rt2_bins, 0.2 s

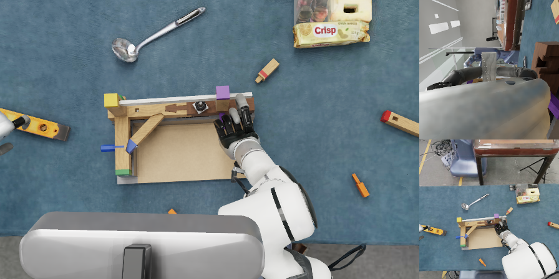R 470 -106 175, 100 4 0, 0 2 -100, 22, tips 4 99 116, -9 120 146, -17 78 93, -35 75 87, -51 83 81. L 374 367 213, -1 -28 -96, 74 -64 18, 40, tips -1 87 125, 19 123 151, 18 81 75, 34 84 74, 51 87 68. Camera 226 -42 1136, 15 0 -99, 0 -100 0

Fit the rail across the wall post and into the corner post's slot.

0 126 128 128 128 128 128 167 128 128 128 128 130 128 128 128 128 128 128 128 128 128 128 128 128 128 128 128 128 148 128 128 128 128 128 128 128 128 128 128 128 128 128 128 128
